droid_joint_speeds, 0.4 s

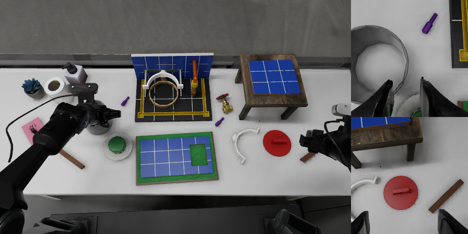R joints -31 47 -54 14 66 -21, 204 -359 281, 59 -10 -80, -17 -99 0, 57. L joints -17 86 -52 10 33 -22, 343 237 147, 47 1 -88, 0 -100 -1, 25. Camera 3 5 849, 42 -1 -91, -2 -100 0

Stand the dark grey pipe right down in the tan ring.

[0.00, 0.00, 0.00, 0.00, 0.00, 0.00, 0.41, 0.00, 0.00, 0.00, 0.00, 0.00, 0.00, 0.75]
